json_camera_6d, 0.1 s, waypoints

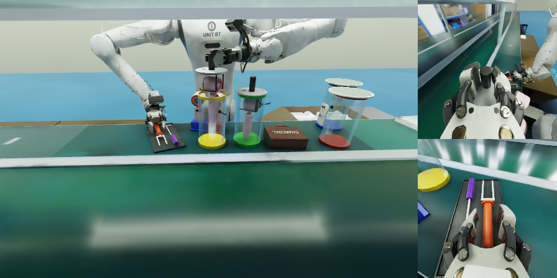R -240 -47 905, 35 71 -61, -93 18 -32, 41. L 4 -291 687, -93 25 -28, -37 -46 81, 24. Camera 441, -1 -87 -50
{"right": {"position": [-0.240, -0.047, 0.905], "rotation": [0.122, -0.679, -0.724, -0.929, 0.179, -0.325], "gripper": 0.041}, "left": {"position": [0.004, -0.291, 0.687], "rotation": [-0.081, -0.853, -0.516, -0.367, -0.456, 0.811], "gripper": 0.024}}

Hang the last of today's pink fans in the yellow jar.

{"right": {"position": [-0.241, -0.073, 0.892], "rotation": [0.124, -0.678, -0.725, -0.927, 0.181, -0.327], "gripper": 0.042}, "left": {"position": [0.005, -0.265, 0.701], "rotation": [-0.077, -0.859, -0.507, -0.439, -0.427, 0.790], "gripper": 0.000}}
